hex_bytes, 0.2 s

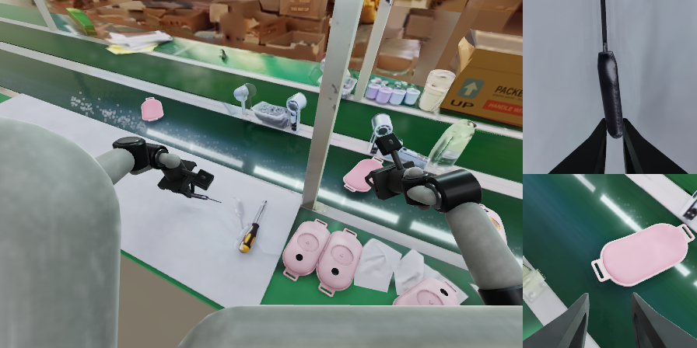R 295 495 470, -18 67 72, 94 -11 33, 34. L -217 586 496, 17 98 6, -37 12 -92, 13. Base. Camera 630, 0 71 70, 100 0 0

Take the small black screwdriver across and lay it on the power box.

7DE6BC7609167FF7BE9E589D84570E84E7E37CAFFF800800800
